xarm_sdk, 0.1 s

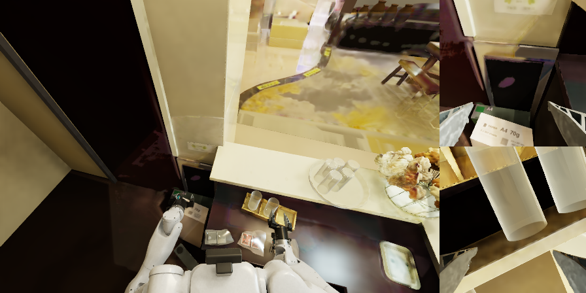R 338 -341 173, 99 -11 -3, 11 89 44, 82. L 464 198 166, 82 -11 -55, -13 -99 1, 83. Camera -47 29 1228, 64 -4 -76, -4 -100 2
right.set_servo_cartesian([337.7, -341.4, 173.0, 94.0, 64.0, 87.3])
right.set_gripper_position(844)
left.set_servo_cartesian([463.8, 198.1, 166.1, 179.1, -56.3, -6.8])
left.set_gripper_position(850)

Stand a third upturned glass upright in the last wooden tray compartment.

right.set_servo_cartesian([328.0, -369.3, 211.3, 89.5, 39.4, 80.3])
right.set_gripper_position(849)
